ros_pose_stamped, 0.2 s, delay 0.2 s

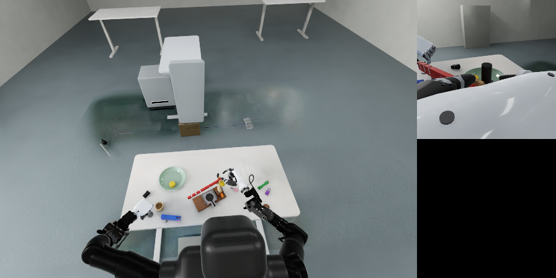R 504 -62 233, 34 94 -1, 94 -34 1, 28, tips -26 117 186, -32 169 206, -38 125 157, -59 130 148, -79 136 140. L 363 423 66, 1 0 -100, 87 -50 0, 13, tips 10 121 196, 12 169 202, 23 127 151, 45 133 146, 66 138 140. Camera -45 34 1238, 65 -2 -76, -5 -100 -2
right_pose: {position: {x: 0.5036, y: -0.0616, z: 0.2329}, orientation: {x: -0.581, y: -0.411, z: -0.577, w: 0.401}}
right_gripper: {position: 0.0278}
right_thumb: {thumb_x: -0.0264, thumb_y: 0.1166, thumb_z: 0.1855}
right_index: {index_x: -0.0321, index_y: 0.1688, index_z: 0.2064}
right_middle: {middle_x: -0.0382, middle_y: 0.1248, middle_z: 0.1570}
right_ring: {ring_x: -0.0586, ring_y: 0.1303, ring_z: 0.1482}
right_little: {little_x: -0.0789, little_y: 0.1364, little_z: 0.1403}
left_pose: {position: {x: 0.3628, y: 0.4233, z: 0.0663}, orientation: {x: 0.866, y: 0.500, z: 0.003, w: 0.001}}
left_gripper: {position: 0.0131}
left_thumb: {thumb_x: 0.0098, thumb_y: 0.1209, thumb_z: 0.1958}
left_index: {index_x: 0.0124, index_y: 0.1690, index_z: 0.2021}
left_middle: {middle_x: 0.0229, middle_y: 0.1272, middle_z: 0.1508}
left_ring: {ring_x: 0.0446, ring_y: 0.1329, ring_z: 0.1456}
left_little: {little_x: 0.0659, little_y: 0.1376, little_z: 0.1402}

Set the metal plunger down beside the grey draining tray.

right_pose: {position: {x: 0.5036, y: -0.0615, z: 0.2327}, orientation: {x: -0.580, y: -0.411, z: -0.577, w: 0.401}}
right_gripper: {position: 0.0324}
right_thumb: {thumb_x: -0.0264, thumb_y: 0.1173, thumb_z: 0.1852}
right_index: {index_x: -0.0322, index_y: 0.1679, index_z: 0.2063}
left_pose: {position: {x: 0.3627, y: 0.4236, z: 0.0778}, orientation: {x: 0.866, y: 0.501, z: 0.003, w: 0.001}}
left_gripper: {position: 0.0000}
left_thumb: {thumb_x: 0.0098, thumb_y: 0.1207, thumb_z: 0.1959}
left_index: {index_x: 0.0124, index_y: 0.1691, index_z: 0.2021}
